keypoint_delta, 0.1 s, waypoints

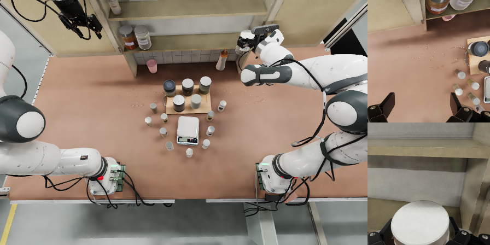R 349 660 777, -21 37 90, 97 0 23, 79. L -421 516 612, 3 100 2, 99 -2 -14, 85. Camera 1048, -1 93 36, 100 1 0

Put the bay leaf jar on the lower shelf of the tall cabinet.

R500499501524501505477500494
